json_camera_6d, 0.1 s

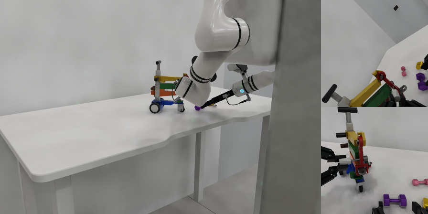R 194 -13 1189, -70 35 63, 59 -21 78, 61. L 89 -67 1107, 3 -6 100, 69 73 3, 13. Camera 318, 0 -97 -26
{"right": {"position": [0.194, -0.013, 1.189], "rotation": [-0.406, -0.912, 0.058, 0.591, -0.214, 0.778], "gripper": 0.061}, "left": {"position": [0.089, -0.067, 1.107], "rotation": [0.727, -0.684, -0.060, 0.686, 0.727, 0.025], "gripper": 0.013}}

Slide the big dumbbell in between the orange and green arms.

{"right": {"position": [0.186, -0.011, 1.194], "rotation": [-0.401, -0.913, 0.069, 0.596, -0.203, 0.777], "gripper": 0.062}, "left": {"position": [0.088, -0.067, 1.107], "rotation": [0.727, -0.684, -0.060, 0.686, 0.727, 0.025], "gripper": 0.000}}
